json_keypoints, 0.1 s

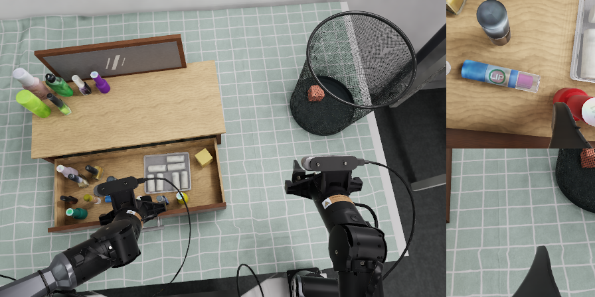R 253 -306 215, 71 -3 -71, -4 -100 0, 61. L 225 83 90, 42 7 -91, 13 -99 -1, 31. Camera 124 -103 842, 28 -3 -96, -9 -100 1
{"right": {"points": [168.4, -302.6, 299.5, 254.9, -265.1, 214.9, 251.7, -346.3, 214.7]}, "left": {"points": [174.4, 74.6, 198.4, 228.0, 57.5, 89.4, 221.3, 107.9, 90.1]}}

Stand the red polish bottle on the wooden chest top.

{"right": {"points": [168.3, -302.3, 299.5, 254.9, -264.2, 214.9, 251.5, -346.7, 214.6]}, "left": {"points": [179.8, 75.2, 185.5, 233.4, 56.0, 76.8, 226.8, 107.3, 76.7]}}
